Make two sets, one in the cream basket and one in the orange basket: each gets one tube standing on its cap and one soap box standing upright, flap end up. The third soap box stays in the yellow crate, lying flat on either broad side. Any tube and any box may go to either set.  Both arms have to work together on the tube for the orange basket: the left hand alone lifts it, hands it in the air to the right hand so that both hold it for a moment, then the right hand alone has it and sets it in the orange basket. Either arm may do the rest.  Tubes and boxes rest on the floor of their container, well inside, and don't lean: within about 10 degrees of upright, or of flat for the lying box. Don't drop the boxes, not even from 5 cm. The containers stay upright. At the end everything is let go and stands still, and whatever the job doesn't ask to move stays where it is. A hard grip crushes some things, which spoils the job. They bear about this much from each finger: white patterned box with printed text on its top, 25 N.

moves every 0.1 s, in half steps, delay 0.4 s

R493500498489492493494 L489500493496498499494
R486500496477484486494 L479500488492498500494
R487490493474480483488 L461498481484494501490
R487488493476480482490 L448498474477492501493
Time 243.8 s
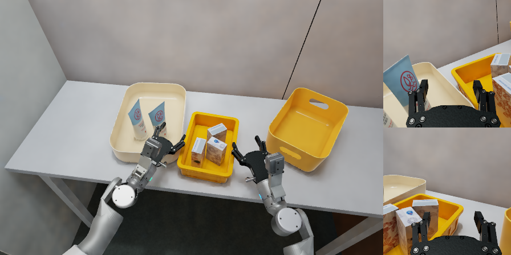C550 R544659371472490596596493527072e578673229 L488659383550490586585526454072e417670257

R488488495476480482493 L442494474477492501495
R488490495474480483500 L439494479475490501500
R489488497474480483500 L438494488475490501500
R489490497475480480500 L439492494475492501500
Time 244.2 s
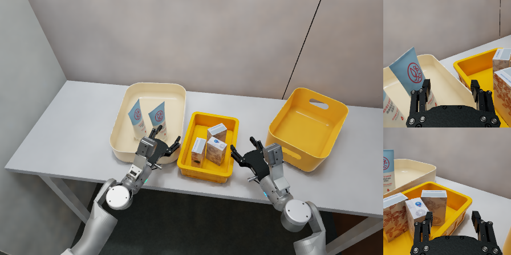C550 R541660370461509592591490539062e585670232 L483659380548499588586522454063e414670254

R489490497475480480500 L439494500475490501500
R489492497474482483500 L441490506475490501500
R489492499474482483500 L441488514475490501500
R489492499476480482500 L441486520477492501500
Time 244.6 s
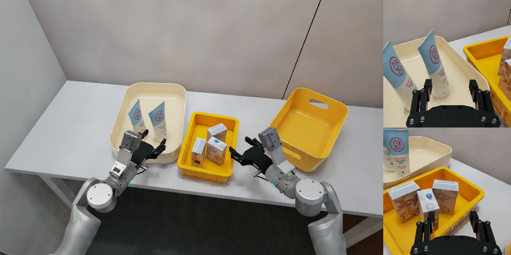C550 R538660368452529583584489553058e592665240 L472659376543514589588515456060e409668250

R496492501486488488500 L463488516487494500500
R499494503489492491500 L470490518492494500500
R495502497487490491500 L472498517487496500500
R496496501487492491500 L469494520487494500500
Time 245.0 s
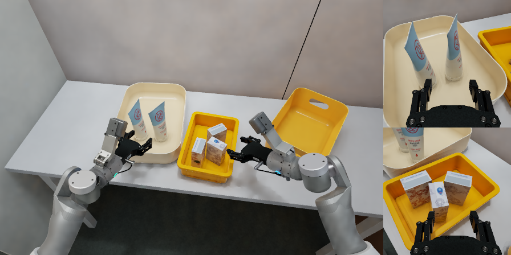C550 R535660366445553565573492568058e599655254 L459660377536534587591506459060e406666254

R498498501489494491500 L474492517492496500500
R499498503494496494500e512468519 L483494512496498499500e486484517
R500498500492494494500e512466519 L486496509496498499500e483482514
R500500500489492493500 L486498510494496502500
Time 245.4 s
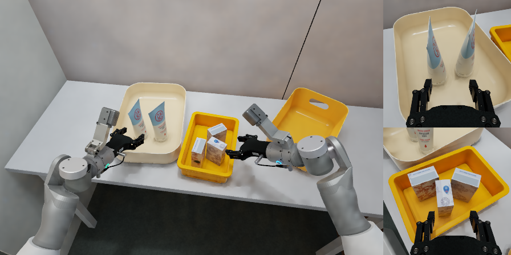C550 R533659366444562555567495574058e602648262 L453659380533543584592503462060e406664259

R498496501489492493500 L486498510494498502500
R496498501489494493500 L488498510496498499500
R496498499491494492500 L488500510494498500500
R496498499494496495500 L494500506e486484509
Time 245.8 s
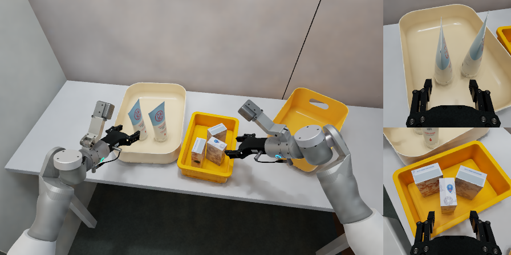C550 R532659365444568548563497578058e603642267 L450659382532546583593501464060e404661262

Re504484507 L497496505e484486503
Re505490503 L496500501
R503500503
hold
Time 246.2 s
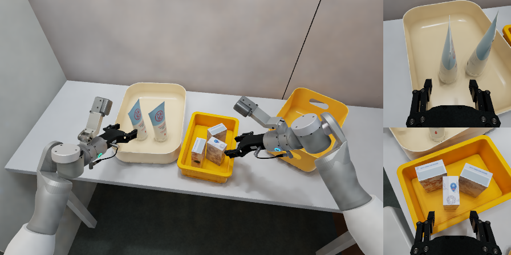C550 R532659365446574540559500580058e603636271 L447659384531550581594500465060e404660265

hold
hold
hold
hold
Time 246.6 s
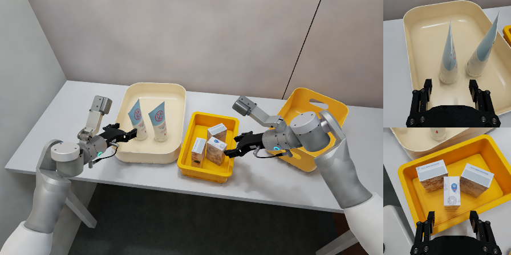C550 R531659365446574539559501581058e603635272 L447659384530550581594500465060e402658265

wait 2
R492512507 L504508513
R483524514 L508516525
R472538517 L514524538
R467546521 L519528547
R467546521 L520526544e508486531
R472540517 L516522539e506486527
R479532513500498500494e487500512 L509518531501500502494
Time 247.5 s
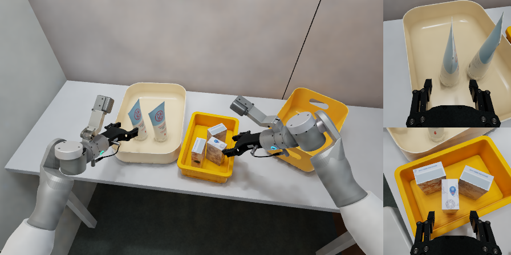C550 R530662367446574540559500580058e602636273 L448661388530550581594500466060e403658267

R481528512500498500494e491496511 L508514527500500500494
R488518510499500498490 L510510518500500500491
R489512505499500498493 L507506515500500500494
R494506502500500500488 L504504507500500500488
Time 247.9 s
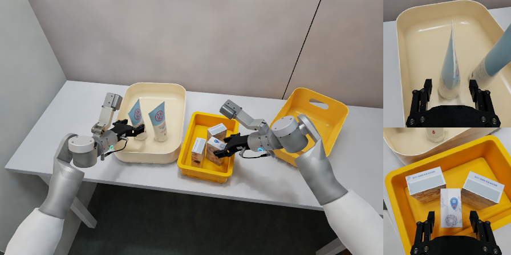C550 R524669371446574540559500581058e597639276 L451665395530550581594500465060e405656272

R498504501500500500488 L501500504500500500488
R500500500500500500488 L501500502500500500488
R500500500500500500488 L501500502500500500488
R500500500500500500488 L502500499500500500488
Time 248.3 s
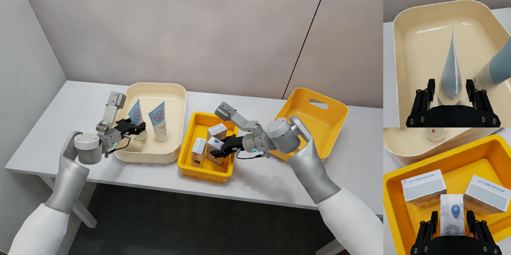C550 R521673373446574540559500581046e595638278 L452668399530550581594500466049e407656275

R500500500500500500488 L500500500500500500488
R500500500500500500488 L500500500500502500494
R500500500500500500488 L500500500500500500494
R500500500500500500488 L500500500500500500494
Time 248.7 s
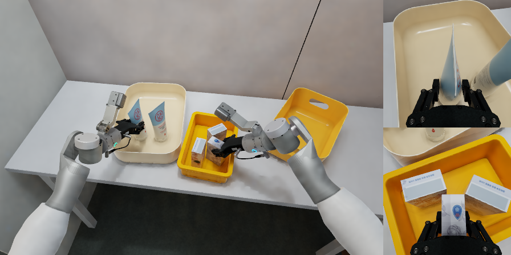C550 R521673373446574540559500581032e595638278 L452668399530550581594500466036e407655275

R500500500500500500494 L500500500500500500504
R497500499500500500494
R499492498500500500494 L500492500
R499484496500500500504 L500484500
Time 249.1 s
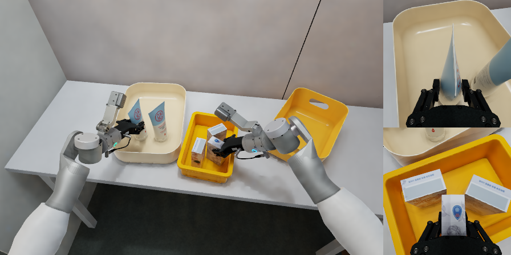C550 R521673373446574540559500581026e595638278 L452668399530550581594500465036e407655275

R500468494 L500468500
R500456492 L501450502
R501454491 L499444504
R500460492 L499448504e489480512
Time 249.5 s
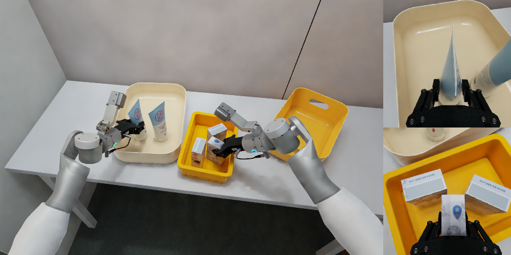C550 R521673373446574539559500581026e595638278 L453668399530550581594500465036e407655276

R501476497 L499468503e488484508
R502488499e507486502 L499482503
R502498499e506490500 L501492502
R504500501 L503492501
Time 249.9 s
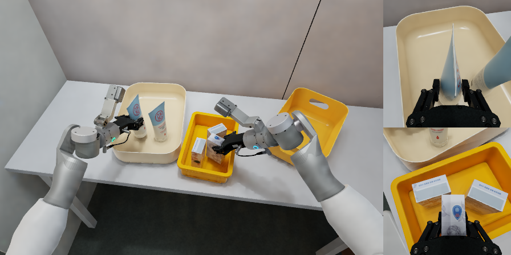C550 R521666371446575539559500581026e596636278 L453662399530551581594500465036e407654277

L503492501
L502494499
L500494500
hold
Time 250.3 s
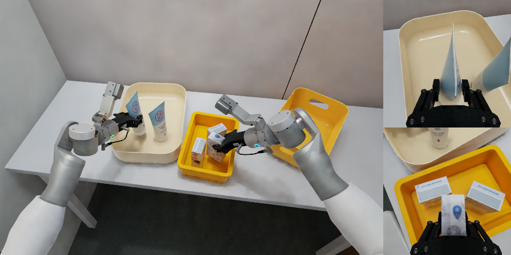C550 R521664370446574539559500581026e597635278 L452659399530551581594500465036e406652278

hold
hold
hold
R505476496
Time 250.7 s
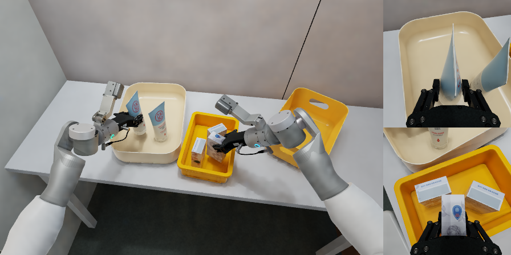C550 R521664370446574539559500581026e597634278 L453658399530550581594500465036e406652278

R510454491
R520436492500504500500
R529430493500508500500
R530434495501510502500
R539446505503512501500 Le487490500
R554458513500514500500e526466490 Le485488500
R555464514500514500500e526462490
